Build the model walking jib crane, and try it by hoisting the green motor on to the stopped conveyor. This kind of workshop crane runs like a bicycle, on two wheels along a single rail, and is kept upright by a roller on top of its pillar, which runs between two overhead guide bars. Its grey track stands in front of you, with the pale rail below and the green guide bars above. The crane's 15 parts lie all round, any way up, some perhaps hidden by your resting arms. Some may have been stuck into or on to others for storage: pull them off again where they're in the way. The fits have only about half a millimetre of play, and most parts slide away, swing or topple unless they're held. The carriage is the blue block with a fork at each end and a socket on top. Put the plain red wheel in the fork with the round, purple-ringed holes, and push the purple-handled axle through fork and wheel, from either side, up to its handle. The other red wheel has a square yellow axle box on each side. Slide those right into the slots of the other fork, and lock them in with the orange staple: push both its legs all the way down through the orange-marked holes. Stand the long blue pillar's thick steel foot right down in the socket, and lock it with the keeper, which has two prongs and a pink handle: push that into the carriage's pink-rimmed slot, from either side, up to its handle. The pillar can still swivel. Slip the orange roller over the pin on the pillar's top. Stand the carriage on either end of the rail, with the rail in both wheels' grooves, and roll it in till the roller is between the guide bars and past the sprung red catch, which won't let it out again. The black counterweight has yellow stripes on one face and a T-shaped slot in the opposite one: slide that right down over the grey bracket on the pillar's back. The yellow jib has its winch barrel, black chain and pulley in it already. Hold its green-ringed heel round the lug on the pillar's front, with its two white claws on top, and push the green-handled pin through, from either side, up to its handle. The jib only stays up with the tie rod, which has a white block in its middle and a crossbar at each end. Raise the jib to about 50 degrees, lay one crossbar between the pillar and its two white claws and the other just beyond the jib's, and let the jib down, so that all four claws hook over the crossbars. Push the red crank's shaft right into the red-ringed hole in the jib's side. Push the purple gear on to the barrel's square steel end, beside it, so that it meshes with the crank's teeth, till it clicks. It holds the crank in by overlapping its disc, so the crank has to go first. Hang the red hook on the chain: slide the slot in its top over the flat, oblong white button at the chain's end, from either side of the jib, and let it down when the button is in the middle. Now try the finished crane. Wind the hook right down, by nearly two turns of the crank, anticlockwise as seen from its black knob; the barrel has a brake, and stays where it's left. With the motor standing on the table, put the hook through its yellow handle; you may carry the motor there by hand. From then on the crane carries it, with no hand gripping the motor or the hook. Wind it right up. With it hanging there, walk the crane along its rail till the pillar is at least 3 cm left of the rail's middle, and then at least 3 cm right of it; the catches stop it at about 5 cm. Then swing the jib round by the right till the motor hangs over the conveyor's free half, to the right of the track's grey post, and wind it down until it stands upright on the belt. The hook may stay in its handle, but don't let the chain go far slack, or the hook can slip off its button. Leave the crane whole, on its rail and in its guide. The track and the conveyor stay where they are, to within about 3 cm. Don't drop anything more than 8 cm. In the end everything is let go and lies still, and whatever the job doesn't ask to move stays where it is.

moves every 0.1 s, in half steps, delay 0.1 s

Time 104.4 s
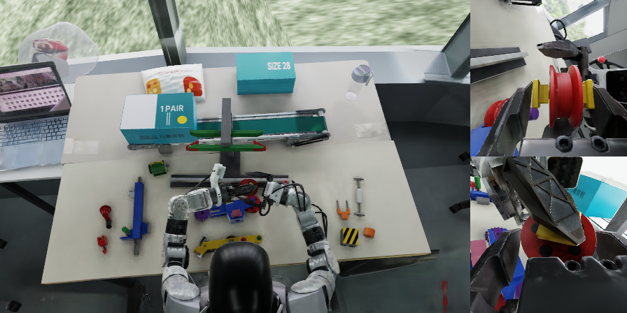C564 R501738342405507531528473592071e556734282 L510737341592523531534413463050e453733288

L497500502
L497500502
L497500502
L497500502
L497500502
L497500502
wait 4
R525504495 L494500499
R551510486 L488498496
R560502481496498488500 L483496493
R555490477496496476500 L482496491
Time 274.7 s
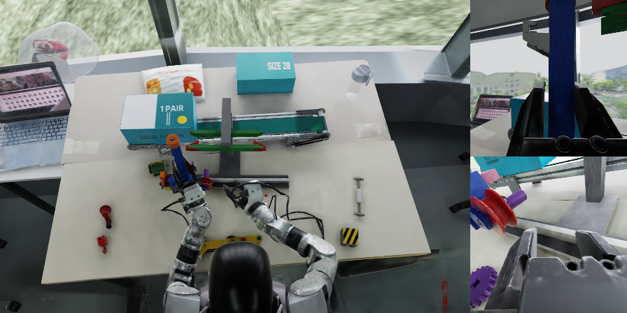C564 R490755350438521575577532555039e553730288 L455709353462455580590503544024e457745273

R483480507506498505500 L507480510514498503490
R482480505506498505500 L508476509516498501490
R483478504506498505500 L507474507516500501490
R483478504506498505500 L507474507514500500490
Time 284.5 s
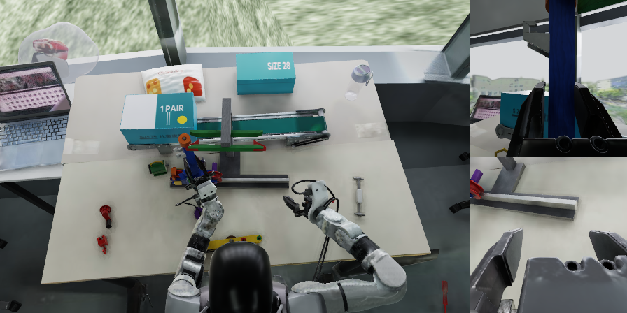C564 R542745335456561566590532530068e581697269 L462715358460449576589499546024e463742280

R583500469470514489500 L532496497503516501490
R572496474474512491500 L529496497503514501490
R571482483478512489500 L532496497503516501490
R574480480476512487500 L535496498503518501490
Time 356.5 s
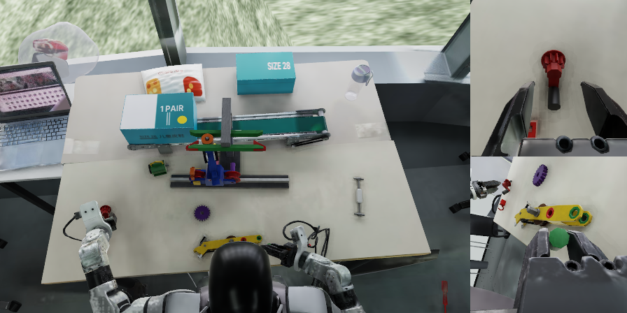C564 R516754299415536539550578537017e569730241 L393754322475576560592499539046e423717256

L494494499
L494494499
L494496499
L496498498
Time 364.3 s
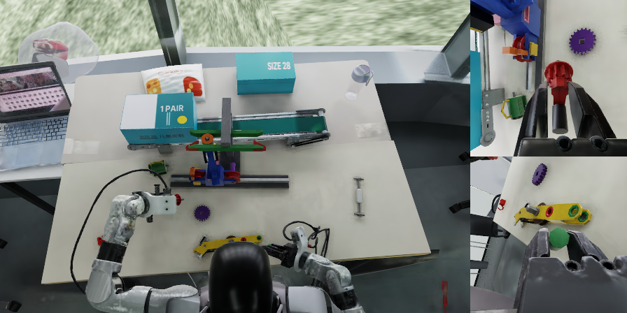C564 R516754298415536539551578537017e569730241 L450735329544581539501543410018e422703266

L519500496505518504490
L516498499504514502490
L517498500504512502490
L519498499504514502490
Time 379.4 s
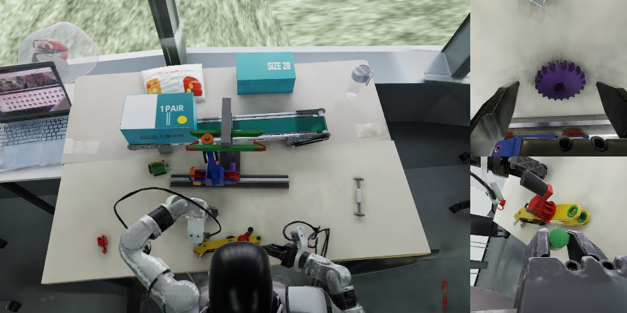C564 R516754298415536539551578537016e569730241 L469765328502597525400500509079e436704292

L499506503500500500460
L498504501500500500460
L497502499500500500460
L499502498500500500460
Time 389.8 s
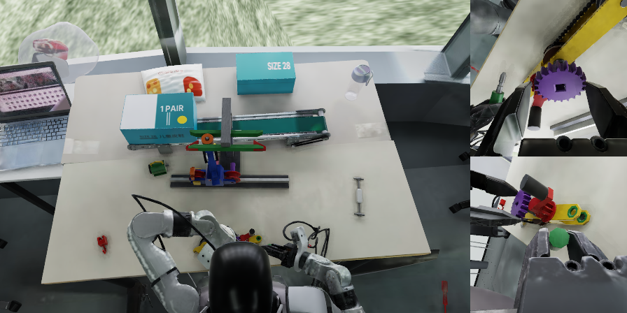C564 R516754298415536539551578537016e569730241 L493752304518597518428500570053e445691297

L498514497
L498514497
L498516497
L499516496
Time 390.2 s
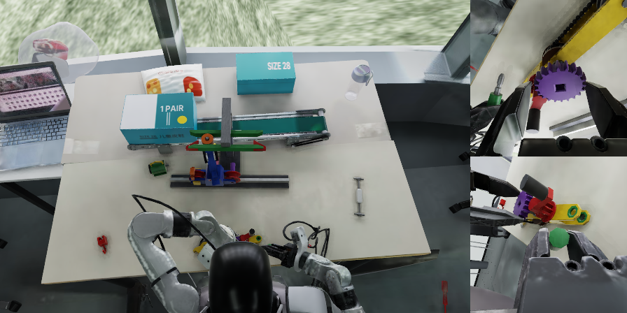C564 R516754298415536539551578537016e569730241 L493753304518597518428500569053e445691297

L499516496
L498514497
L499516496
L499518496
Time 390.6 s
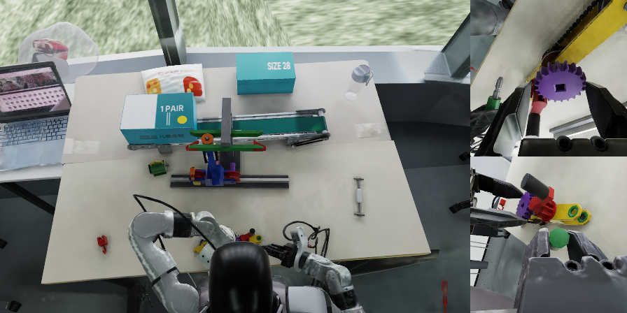C564 R516754298415536539551578537016e569730241 L493754304518597518428500570053e445692298

L499520496
L498520494
L500500500500500500490
L500500500
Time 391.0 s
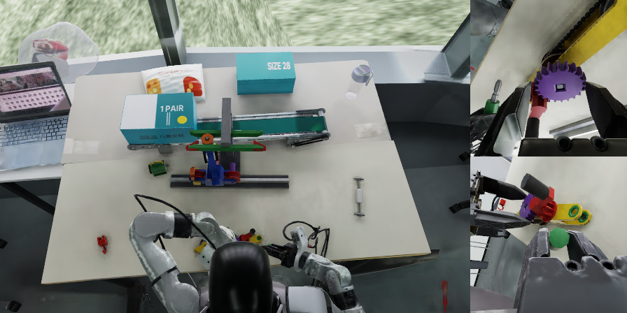C564 R516754298415536539551578537016e569730241 L493756304518597519428500570053e445693298

hold
hold
hold
hold
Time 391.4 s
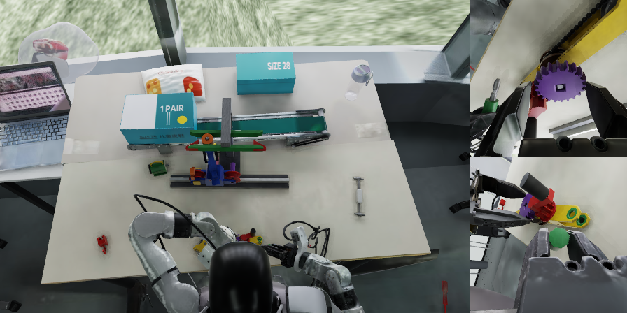C564 R516754298415536539551578537016e569730241 L493756304518596519428500570053e445693298

L502502499489502498490
L502502499479506498490
L500502500483504500490
L499502498490502500490
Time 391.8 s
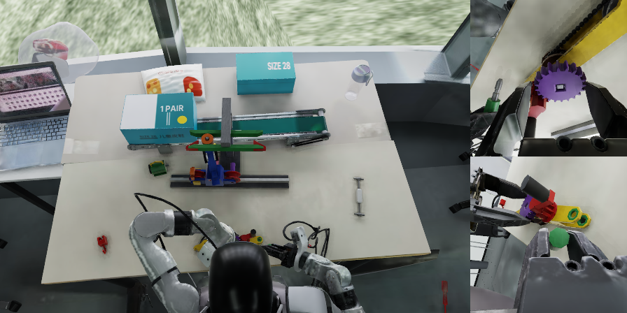C564 R516754298415536539551578537016e569730241 L493756304520597512430506571052e445693298

L501504497
L501506497
L501508497
L501508497
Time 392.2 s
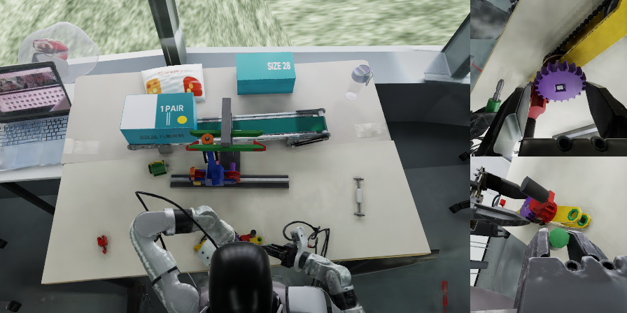C564 R516754298415536539551578537016e569730241 L493756304520597510430507571053e445693298

L501510497
L501510497
L499510496
L499510496
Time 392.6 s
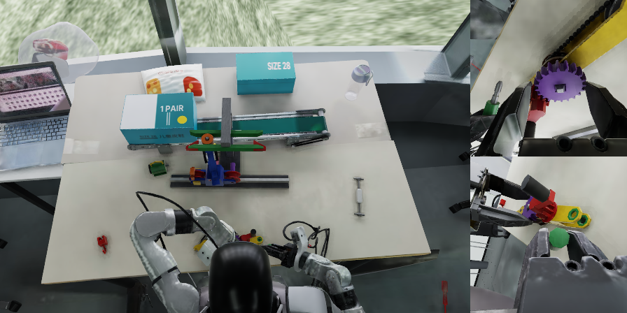C564 R516754298415536539551578537016e569730241 L493757304520597510430507571053e445694298

L499510496
L501510497
L499510496
L500500500500500500490
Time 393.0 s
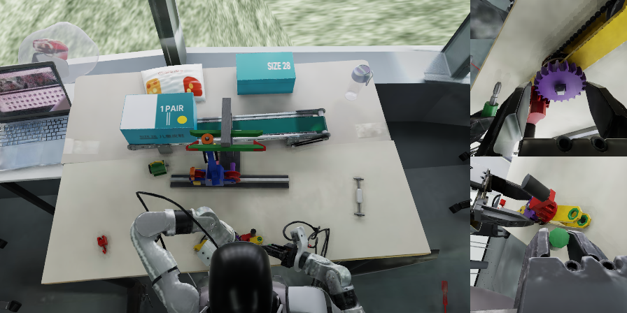C564 R516754298415536539551578537016e569730241 L493758304520597511430507571053e445694298

hold
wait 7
L500502500500500500516
L500502500500500500516
L499500498500500500513
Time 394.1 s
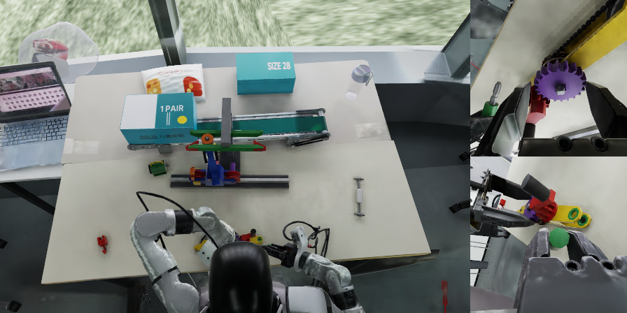C564 R516754298415536539551578537016e569730241 L494758304520597511430507571066e445694298

L499500498
hold
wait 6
L491478497500504500500
L483456493501508497500
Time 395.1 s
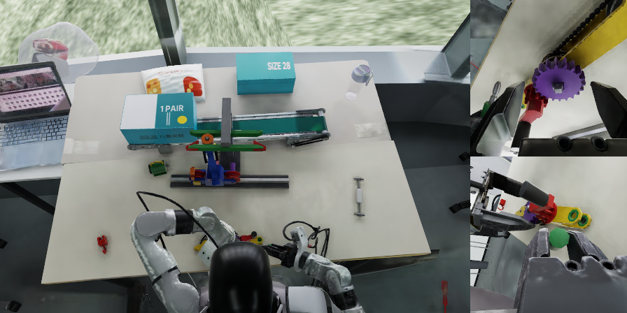C564 R516754298415536539551578537016e569730241 L493758304520597511430507571067e445694298

L480460492505522494500
L482480491506536491500
L479496498509546492500
L476500500508546494500
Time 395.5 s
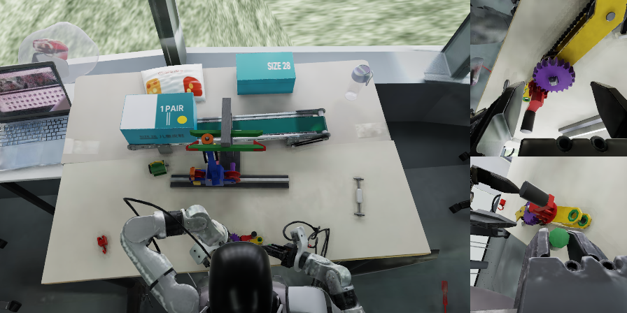C564 R516754298415536539551578537016e569730241 L490752303526596509440508579067e440691294

L472500502509548499500
L472500502508548502500
L472500505508544504484
L475500505506538505484
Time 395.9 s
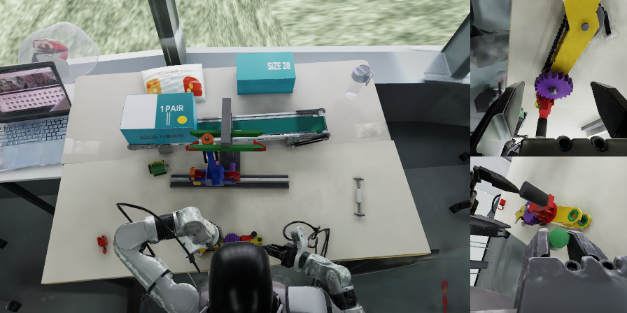C564 R516754298415536539551578537016e569730241 L485753302530595503464508593064e436693291

L479500508505530507491
L483506507505524507500
L485510506503520508500
L486514505502518506500
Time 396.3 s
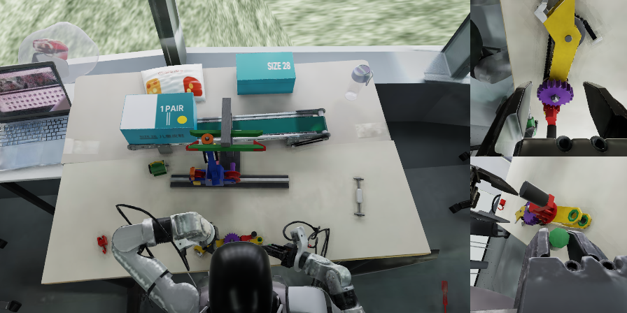C564 R516754298415536539551578537016e569730241 L482753302527596499482506598052e435693290

L488514504502516506500
L495508503502510503500
L497504502502506503500
hold
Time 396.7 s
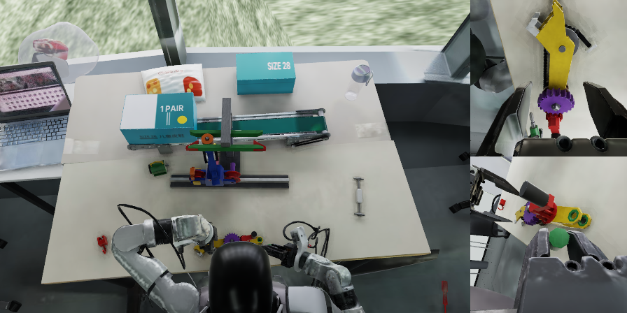C564 R516754298415536539551578537016e569730241 L480755302524597497489505599052e435694290

hold
hold
hold
L505512504508502497500
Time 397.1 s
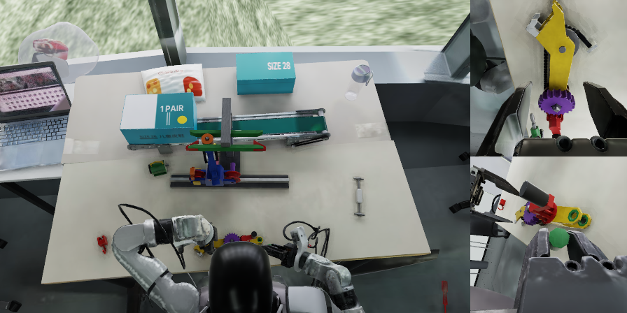C564 R516754298415536539551578537016e569730241 L480755302524597497490505599052e435694291

L509522506513502498500
L509518503510502498500
L507516503
L506518501
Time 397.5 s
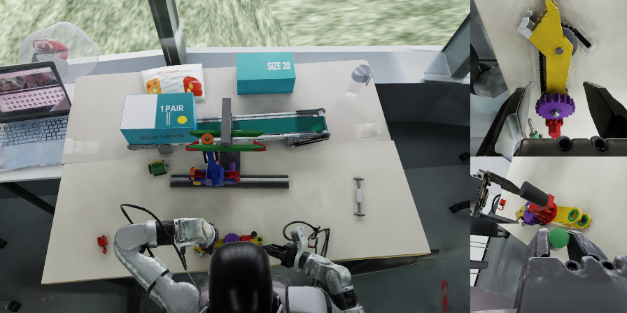C564 R516754298415536539551578537016e569730241 L481758303524597502491500600052e435696291

L506520501
L505514504
L502510503
L501510502e504490502
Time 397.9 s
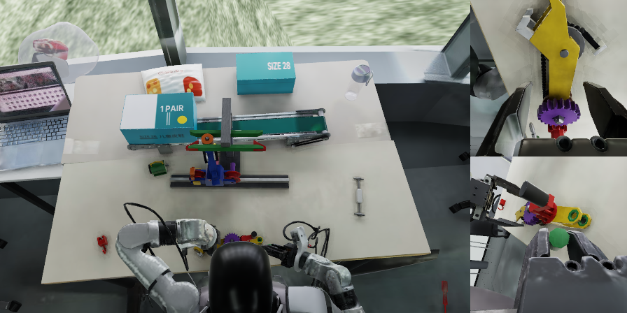C564 R516754298415536539551578537016e569730241 L482761302525597502492500600052e436697292

L501506502500498500460e504488502
L500504500499498498460
L501504497497498499464
L500502500499498498478
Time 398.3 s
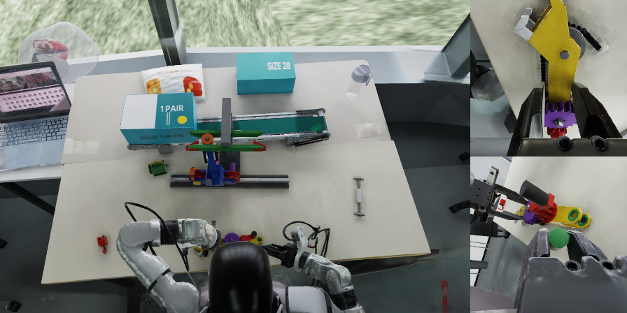C564 R516754298415536539551578537016e569730241 L482762303525597503492499600024e437696292

L500502500500500500478
L499502498500500500478
L499494498
L500486500
L500486500
L503490501
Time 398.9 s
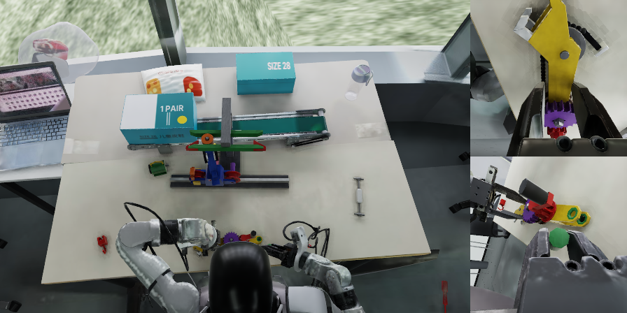C564 R516754298415536539551578537016e569730241 L482761303524597503492499600024e437696292

L503494501
L502496503
L502496503
L502496503
L502496503
L502496503
L502496503
L502496503
L502496503
L502496503
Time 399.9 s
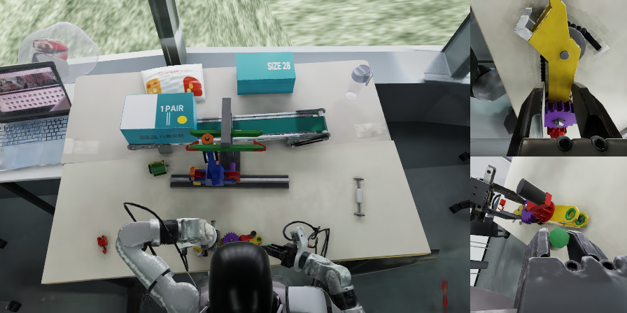C564 R516754298415536539551578537016e569730241 L482760302524597502492500600024e437695292

L502496503
L504496502
L504496502
hold
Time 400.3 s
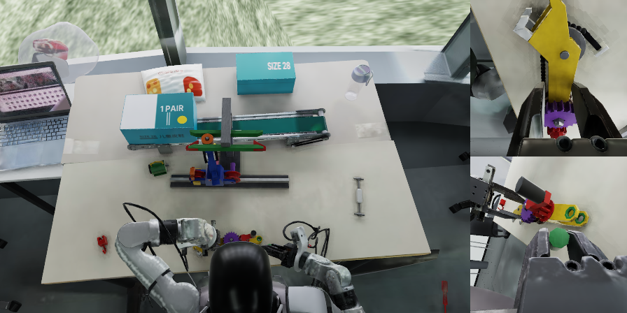C564 R516754298415536539551578537016e569730241 L482760303524597503491499600024e436695292

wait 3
R507496500 L503472501498496497490
R513492501 L503446501495494493490
R519486504 L506446498491484484490
R522482504 L510460493483476475490
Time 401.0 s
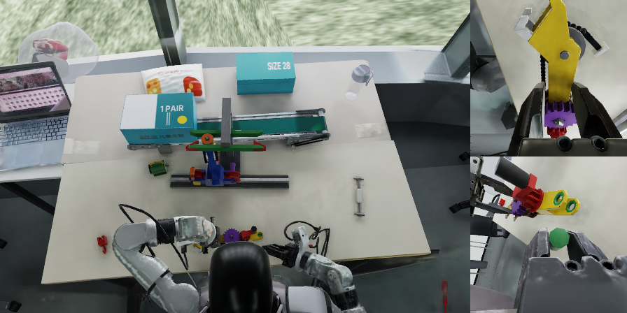C564 R517754298416537539551578537016e570729241 L483754304527596504488500599024e435692290

R519480516503498501490 L514474495481472469490
R511476526504496499490 L517480500482472466490
R500478534508496497490 L518484502483470468490
R492482537508496497490 L519486504483470468490
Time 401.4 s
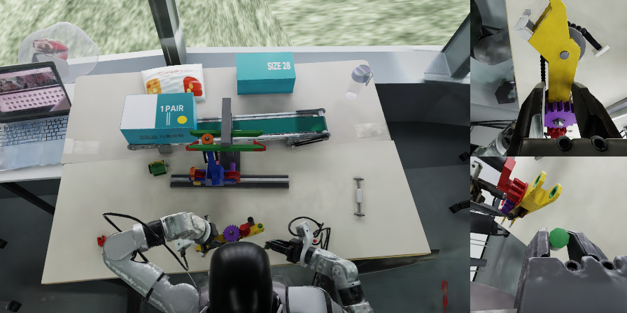C564 R519750301415536538550577540016e572728245 L484749303543590499473513595024e431692285

R486486539509496496490 L519486504482470466490
R482490537508496497490 L516486506483470465490
R481492535508496497490 L518484505483470465490
R481490535508496497490 L518484505484470467490
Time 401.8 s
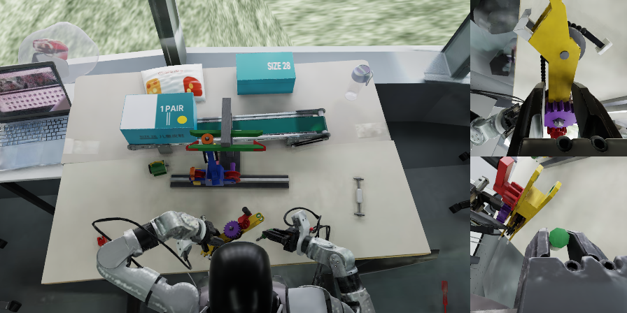C564 R517747309415535538551572547016e572729253 L487747303559581500460529587024e428693281

R480492538508496497490 L519482504482470466490
R480492538508496497490 L518482505482468466490
R481492540508496494490 L516484506483468465490
R483494539508496494490 L516484506483468465490
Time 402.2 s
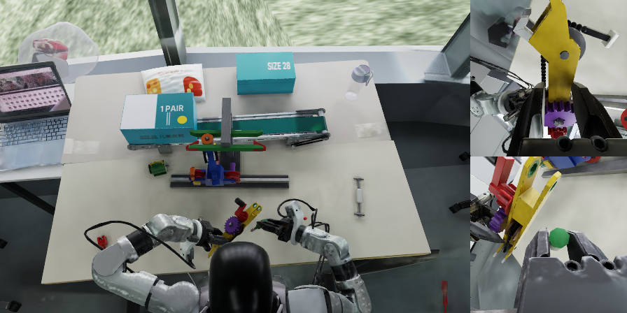C564 R513745315414534537550569552016e571731261 L489745304572569505452545575024e425694276

R481492540508496494490 L517484503483470465490
R482494541511496495490 L518482502482470466490
R482492541511496495490 L517484500482470466490
R482492541511496495490 L518484502480470465490
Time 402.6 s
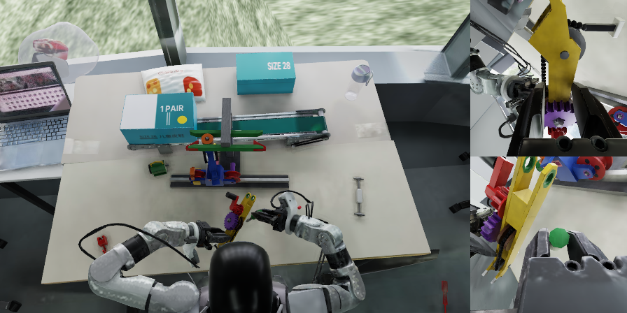C564 R509743322413534536550564558016e569731269 L492743305582555514449561560024e424696273

R481488543511496495490 L517484503480468465490
R481488543511496495490 L517482503482468464490
R482488544511496495490 L516482501483470465490
R480488545512496496490 L516482501483470465490
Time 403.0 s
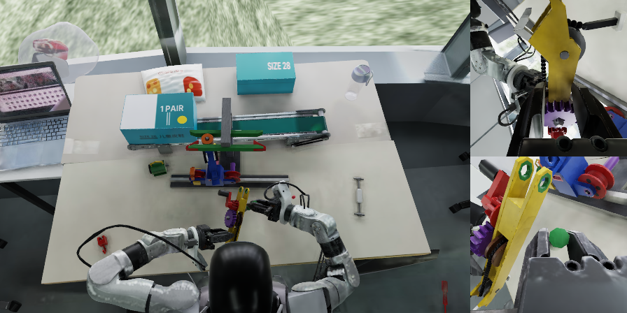C564 R505741328413534535549560563016e566730276 L494740306588541525452576544024e423697270

R480486545512498496490 L514482503482470466490
R480486545512498496490 L513482501480470465490
R480484545512496496490 L513482501480470465490
R480484545514496495490 L514482500482470464490
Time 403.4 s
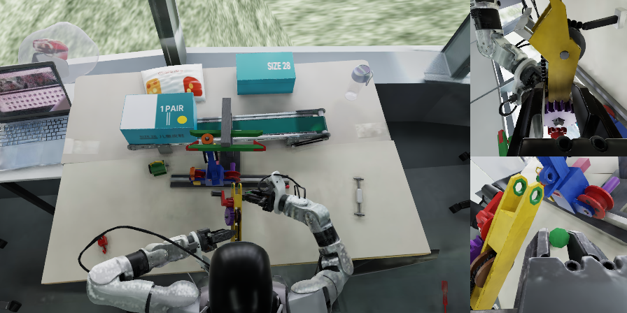C564 R502739335413534535548555568016e563729283 L496738307588528539461588527024e422699269

R480484545514496495490 L516482499483470465490
R480484545514496495490 L514482500483470465490
R480482545514496495490 L514482500483470465490
R482482541512496496490 L513482498483472465490
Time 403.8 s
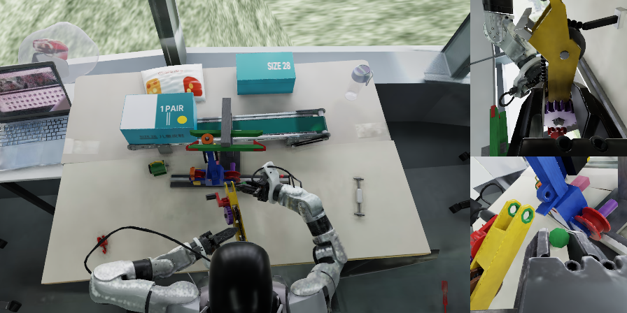C564 R498738342412534534547550573016e559726289 L498736309583515553475596512024e423703269

R489486530509498496490 L509486496488482476490e501536494
R489486527508498497490 L508486497488482476490e504540492
R487482526509498499490 L512482499490482475490
R488480525509498499490 L514476500496486476490
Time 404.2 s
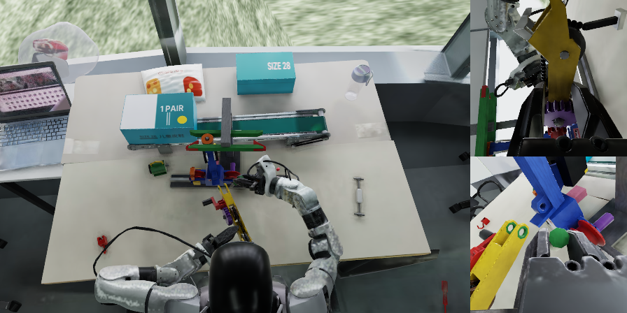C564 R495737347412534533547546576016e556723293 L499735310575509565490599498024e423711269

R494484519509498499490 L507486503496490483490
R494484516509498499490 L503490505498492487490
R491482516509498499490 L506494505495494486490
R491482516507498500490 L505496507495494486490
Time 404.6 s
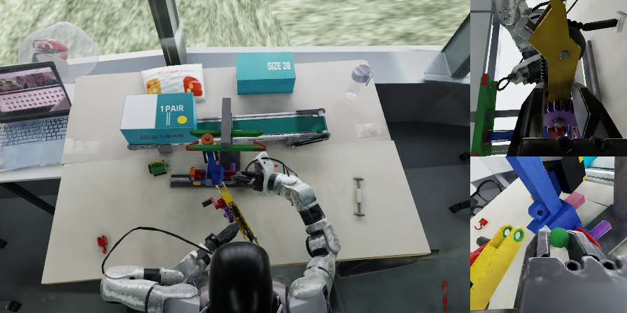C564 R495737349412534533546545577016e554722295 L499734312571505570496600496024e425715270

R491482516507498500490 L504498509496494488490
R495482513507500500490 L504498502498496490490
R495482511507500500490 L503496498500500493490e502514489
R496482508507500500490 L504494492e499508488
